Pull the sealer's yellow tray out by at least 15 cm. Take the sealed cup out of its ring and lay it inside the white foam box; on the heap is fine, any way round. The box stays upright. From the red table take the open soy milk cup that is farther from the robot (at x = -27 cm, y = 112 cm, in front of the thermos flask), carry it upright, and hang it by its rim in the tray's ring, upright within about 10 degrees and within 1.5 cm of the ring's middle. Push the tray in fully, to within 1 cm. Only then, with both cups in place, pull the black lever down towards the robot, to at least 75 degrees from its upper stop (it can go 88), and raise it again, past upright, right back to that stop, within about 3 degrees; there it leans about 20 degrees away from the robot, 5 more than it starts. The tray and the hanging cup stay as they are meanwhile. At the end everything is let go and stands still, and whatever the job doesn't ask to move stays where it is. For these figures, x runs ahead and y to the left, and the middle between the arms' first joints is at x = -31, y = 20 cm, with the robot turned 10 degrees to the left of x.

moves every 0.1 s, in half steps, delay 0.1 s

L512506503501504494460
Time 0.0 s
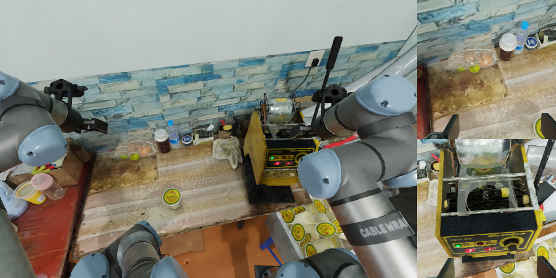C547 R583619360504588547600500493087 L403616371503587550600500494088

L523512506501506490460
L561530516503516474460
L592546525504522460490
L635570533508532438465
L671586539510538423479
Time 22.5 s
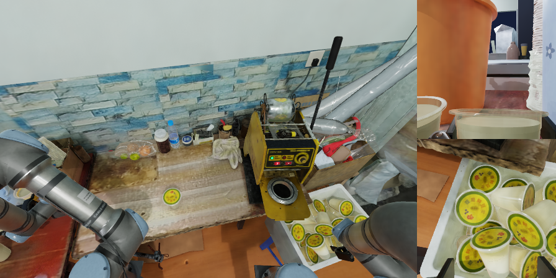C547 R635727308477588541587500549088 L263719330405494470470500595082

hold
hold
hold
hold
hold
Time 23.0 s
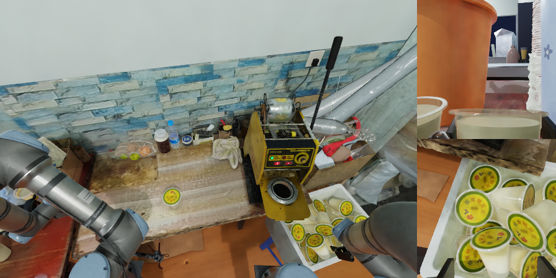C547 R635727308477588541587500549088 L263719330405492470470500595082

hold
L500500500500500498514
L500500500500500498506
L502502500500500498506
L506502501500500498507
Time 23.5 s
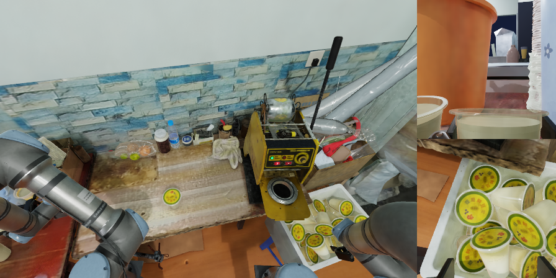C547 R635727308477588541587500549088 L264719330405493470470500595081

L514504503502500496507
L524506504503502492500
L533510507505504488500
L539512508505504486500
L541510510506506480500
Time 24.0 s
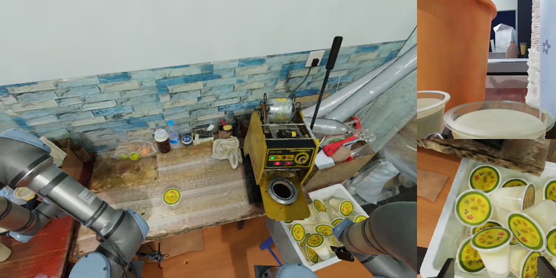C547 R635727308477588541587500549088 L267721331404497471471500596088

L539508510506506477500
L535504510507506475500
L529500509509506473500
L522498506506504478500
L516498506506504484500
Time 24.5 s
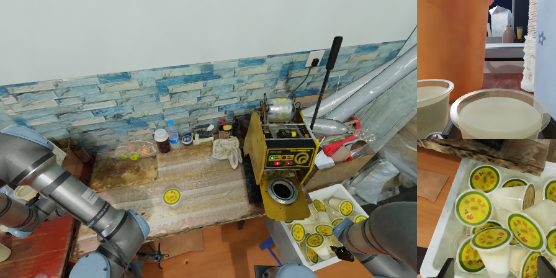C547 R635727308477588541587500549088 L272722332404510473473500596088

L508496503503502490500
L504496502
L500496502
L498496502
L498496502
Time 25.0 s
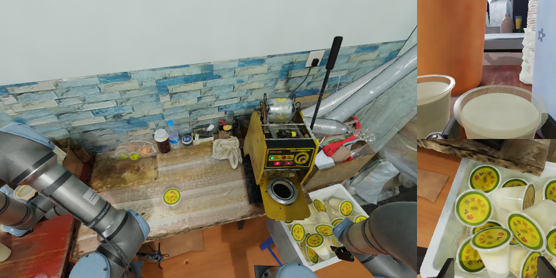C547 R635727308477588541587500549088 L273722332405515474474501597088

hold
hold
hold
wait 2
L500500498500500500460
L500500498500500500460
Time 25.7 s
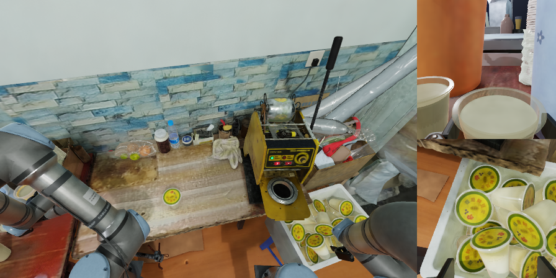C547 R635727308477588541587500549088 L273721332404515475474500597088

L498500496500500500460
L498500496
L498500496500500500460
L500500496500500500460
L500500498500500500460
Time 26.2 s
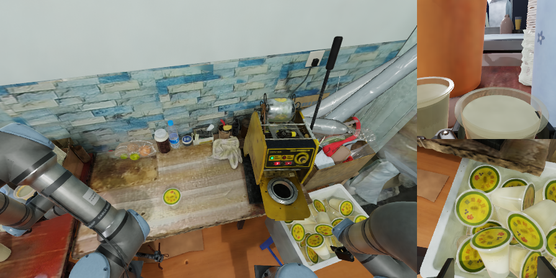C547 R635727308477588541587500549088 L273721332404514475474500597075

L500500498500500500460
hold
L502496498
L502492500
L516474504500504500490
L527460507500506500490
L555436515500514500490
L580416524500520500490
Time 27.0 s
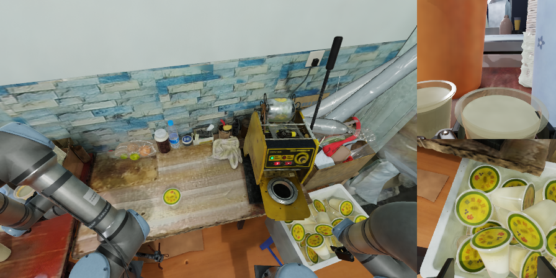C547 R635727308477588541587500549088 L275718332404514476476500597075

L613400539500530500490
L640388550500538500490
L660390566500544500490
L673392577500548500490
L682404592500552500490
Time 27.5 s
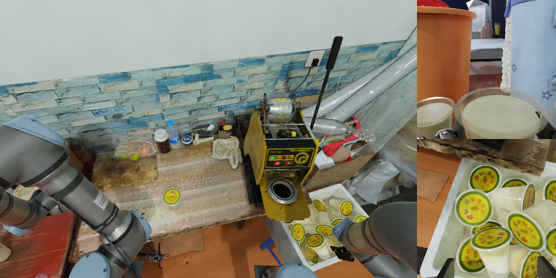C547 R635727308477588541587500549088 L294702339401514494494500600075

L687414603500554500490
L690428611500556500490
L691438617500558500490
L693448620500558500490
L697456622500558500490
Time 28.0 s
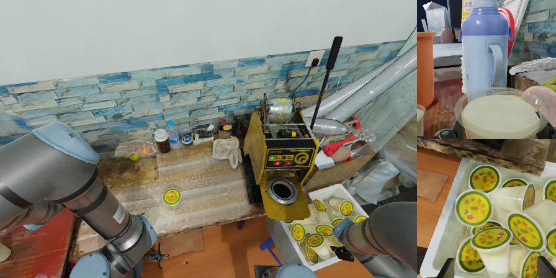C547 R635727308477588541587500549088 L322690356404514522522500598075

L699464618500558500490
L704468615500558500490
L709474607500558500490
L713476599500558500490
L718480588500558500490
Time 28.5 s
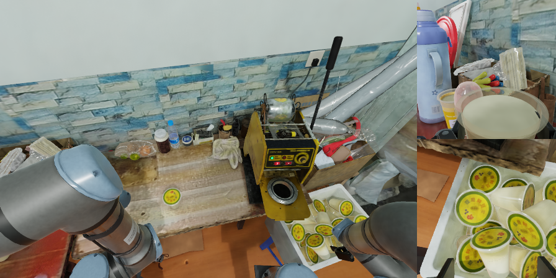C547 R635727308477588541587500549088 L352685373414514550550500586075

L721482580500558500490
L726484569500558500490
L729484559500558500490
L731486547500558500490
L731488537500556500490
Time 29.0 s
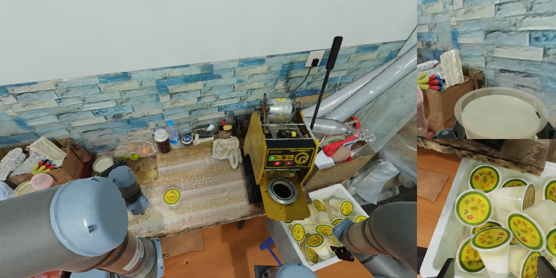C547 R635727308477588541587500549088 L385682385433514573574500567075

L734488527500556500490
L735486519500556500490
L736486509500558500490
L737488501500558500490
L736488493500558500490
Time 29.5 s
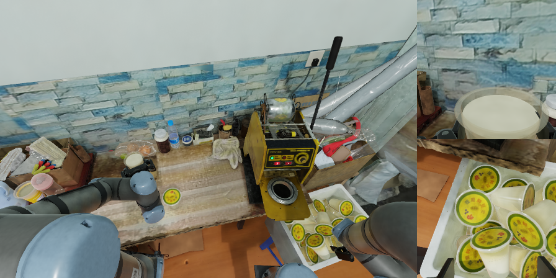C547 R635727308477588541587500549088 L424680388461514591592500540075

L737488485500558498490
L736488475500560500490
L736488467500560500490
L733488457500560500490
L732488449500560500490
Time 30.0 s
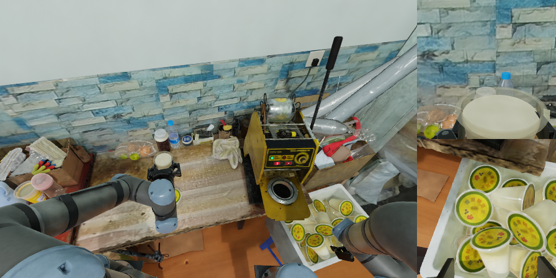C547 R635727308477588541587500549088 L456678386487514598599500513075

L729488436500558500490
L726488428500558500490
L723488416500556500490
L718490407500556500490
L713490396500554500490
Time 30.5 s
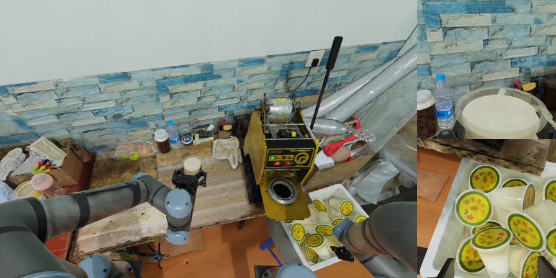C547 R635727308477588541587500549088 L490676376517514598599500483075

L710490388500552500490
L707492382500550500490
L705492376500548500490
L703494375500546500490
L703494375500544500490
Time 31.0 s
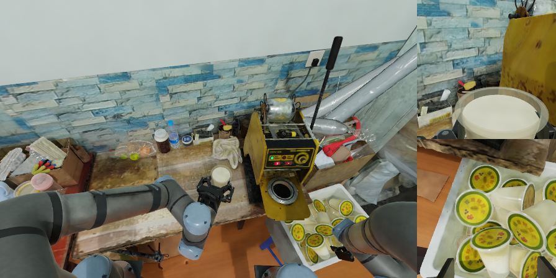C547 R635727308477588541587500549088 L521675359542514590590500457075

L706496388500540500490
L709498400500538500490
L714502431500532500490
L715504457500528500490
L711506497500520500490
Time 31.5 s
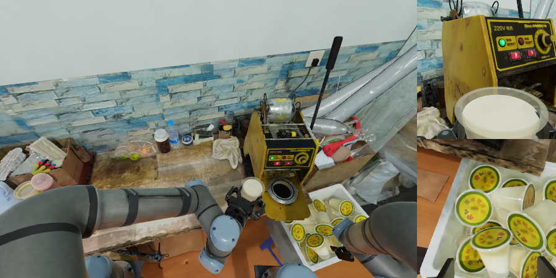C547 R635727308477588541587500549088 L552674345559514580580500441074

L704508526500516500490
L678510548500510500490
L653510559
L615510554
L584508546
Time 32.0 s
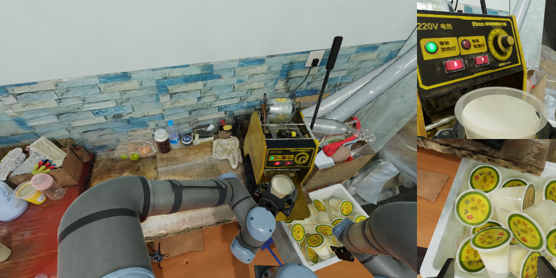C547 R635727308477588541587500549088 L579675350564514576576500435074

L553506533
L530504521
L517504512
L510504505
L506504503
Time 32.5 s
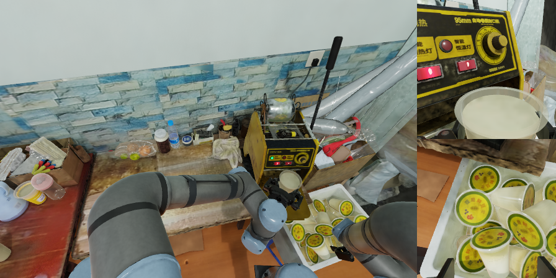C547 R635727308477588541587500549088 L586676354564514575576500435074

L504502500
hold
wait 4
L498508502
L498514504
L495532510
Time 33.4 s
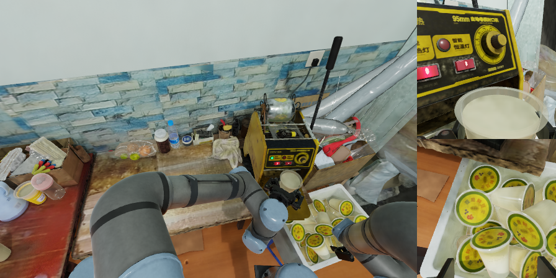C547 R635727308477588541587500549088 L586676354564514575576500435074

L494550516
L494566518
L494576518
L495580512
L495580508
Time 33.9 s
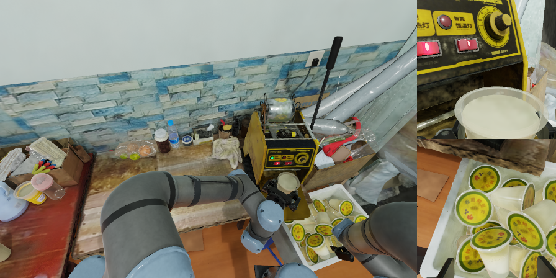C547 R635727308477588541587500549088 L586685356564514575576500435074

L498572504
L498562504
L498546502
L498534502
L498520502500500500514
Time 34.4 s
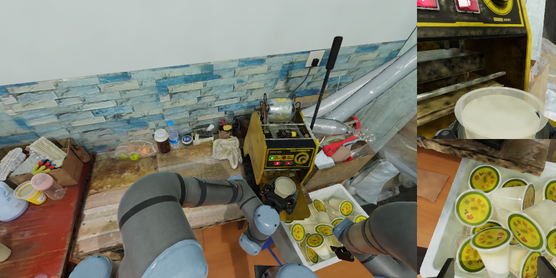C547 R635727308477588541587500549088 L586694356564514575576500435074

L498512502500500500514
L496506500500500502514
L494504497500500502514
L487502489500500502512
L480498480
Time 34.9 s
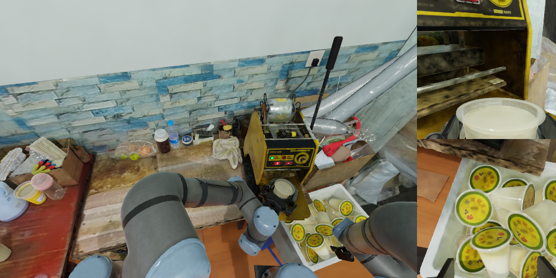C547 R635727308477588541587500549088 L585696356564514575576500435088

L466492462498500502500
L457484450496500502500
L446480436493500505500
L439478430491500507500
L446480438491500507500
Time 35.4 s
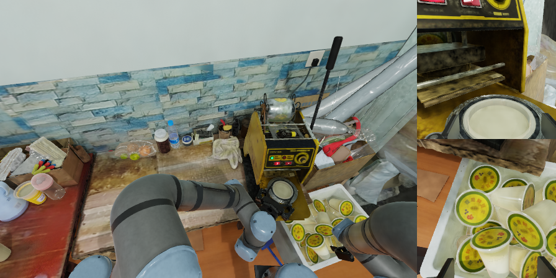C547 R635727308477588541587500549088 L579694349564517575576500435088

L455484449491500505500
L471488467494500503500
L482492480
L491494489
L495496493
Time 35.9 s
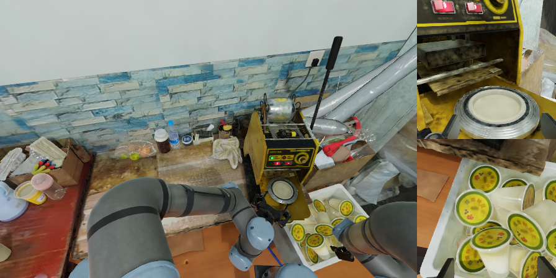C547 R635727308477588541587500549088 L574693344564521574576500435088

L496496498
L498496498
hold
hold
hold
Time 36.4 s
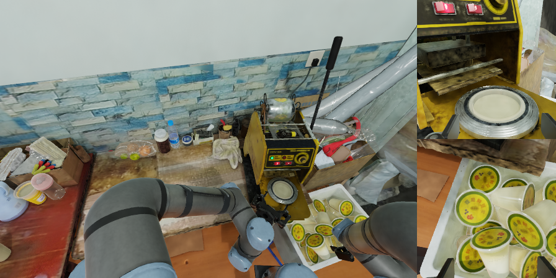C547 R635727308477588541587500549088 L574692343564521574576500435088

hold
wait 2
R499482508 L499502486500506502460
R499464514 L499502474500514502460
R495418534504502504500 L498504436498532504460
R493376550506502505500 L497506403498548504490
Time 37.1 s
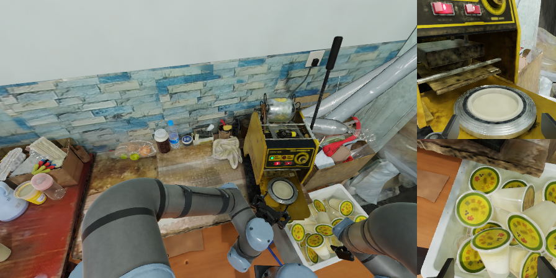C547 R635724309477588541587500549088 L574692341566522572574500432076

R490338565507502507500 L496510379495558506460
R486312577507502509500 L495516363495564506460
R486296583509502509500 L498532375497554506460
R483290587509502511500 L500548394498544504460
R483286591509502511467 L505558432500528504461
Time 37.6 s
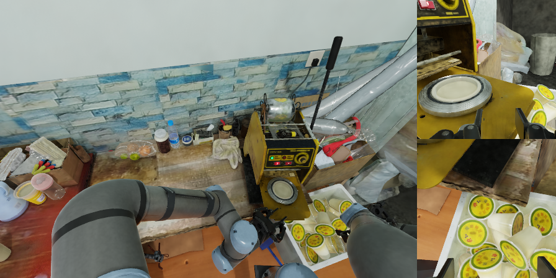C547 R634699319474586545588502548088 L574695323583525549551500414025

R483286593509502511467 L505564466500516502475
R482286597511502511467 L506556505500506502489
R482286599511502511490 L503544534500500502492
R482288603511500511474 L502528564500494500500
R481290607511500511489 L502516587500488500500
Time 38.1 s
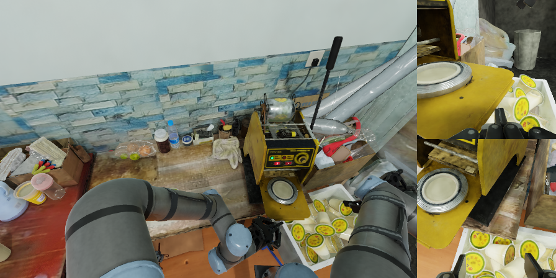C547 R632667334470582549588504547055 L574703321586526544546500411000

R481294613511498511500 L502508605500482500500
R482296617511498511500 L501504617500476500500
R482300623513496513500 L500504625500474500500
R483304627513496513500 L500504627500472500500
R483308633513494515500 L500504627500472500500
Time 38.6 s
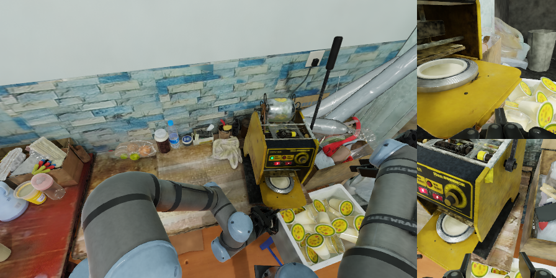C547 R629636351464577554587507549055 L575703337581526553555500416000

R484310637513494515500 L500502627500472500500
R484314641513494515500 L499502616500476500500
R484318645513492515500 L499502608500480500500
R483320649512492517500 L499502588500486500500
R483324651512490517500 L499504572500492500500
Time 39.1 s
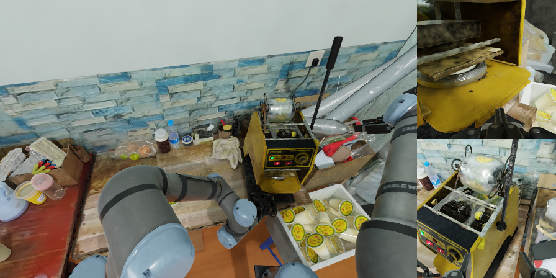C547 R627608372457570557585510552055 L575703354574525563565500424000

R485326653512490517500 L499504550
R485328655512490517500 L499504532
R484330657512490517500 L500504518
R484332659512490519500 L499504510
R485344649510490517500 L499504506
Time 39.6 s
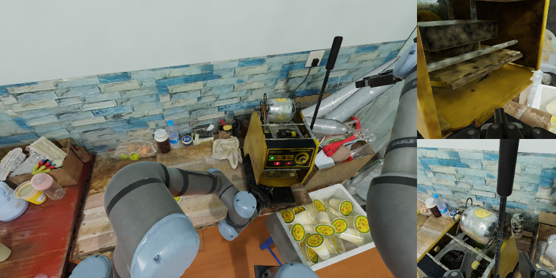C547 R625581395448562559581514557055 L574703360572525564566500425000

R486356641510490517500
R489390607509492513500
R490420579505494511500
R493452548503496506500
R495474528
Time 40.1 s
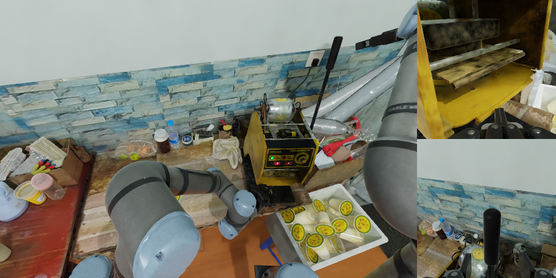C547 R624563413441555559577517561055 L574704361572526564566500425000

R498488516
R499496508
R499500506
hold
hold
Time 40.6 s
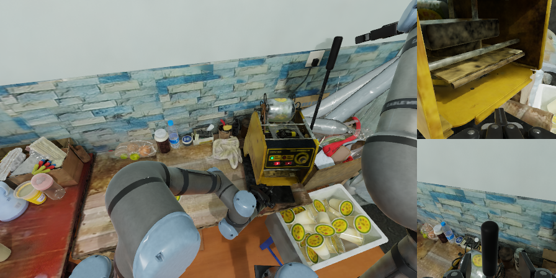C547 R623562414441554559577517562055 L574704361572526564566500425000

hold
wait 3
R494506503 L501498492
R487510509 L500498484
R467524525 L494496463
R452536537 L489494447
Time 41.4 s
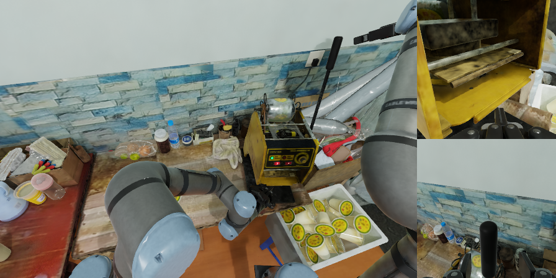C547 R622563416440554559577517562055 L574704359572525564566500425000

R441546546 L466486434500500500540
R437550552 L445476428500500500540
R446542543500500500476 L426470430500500500540
R459532532500500500476 L414464433500500500540
R474516503502498496476 L425470448500500500540
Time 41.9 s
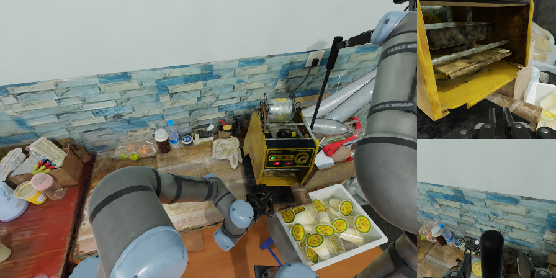C547 R614570423440554559577517562055 L567700350572525564566500425026

R484502476505498494490 L439476462500500500540
R491490429511496487483 L462486476500500500540
R495482387516494481500 L477492486500500500540
R497482347520494476500 L489496493500500500539
R497486323525494470500 L494498497500500500525
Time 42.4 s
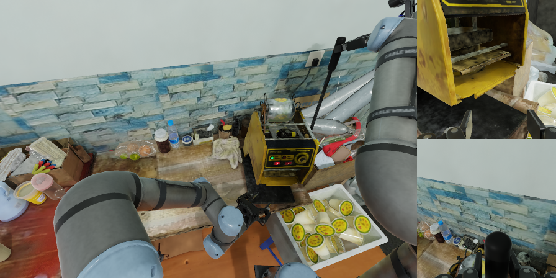C547 R612569412443555561576508564032 L560697345572525564566500425078

R497498307527494469500 L498500500500500500512
R498508301527496467500 L498500500500500500508
R498524299528498465500
R498536299528502465500
R497552303528504465500
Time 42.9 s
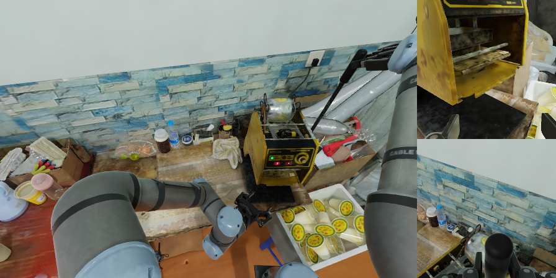C547 R613570385450555567575488565032 L560697345572525564566500425088

R497564305528506465500
R499580311530508465500
R498592317530510465500
R499604325529514467500
R499616331529516467500
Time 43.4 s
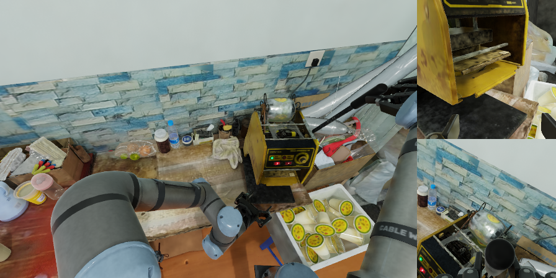C547 R613581356463552577573464558032 L560697345572525564566500425088

R499626343529520469500
R499636351529522469500
R499636369529522473500
R499634383527522474500
R499612409522518480500
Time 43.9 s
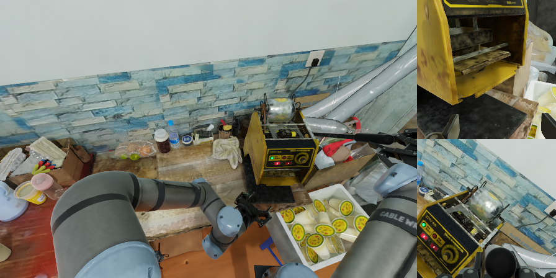C547 R613601334480544588571445544031 L560697345572525564566500425088

R499590432518514484500
R498560456511510489500
R499534474507506493500
R499518486
R499508494
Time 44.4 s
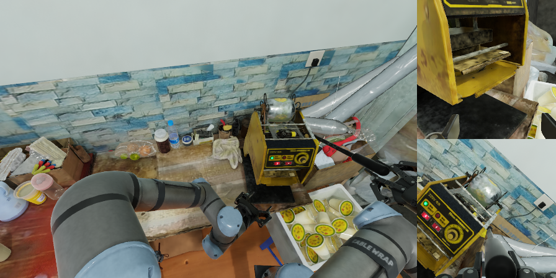C547 R613612326488538592570438535031 L560697345572525564566500425088

R498502496
hold
hold
hold
hold
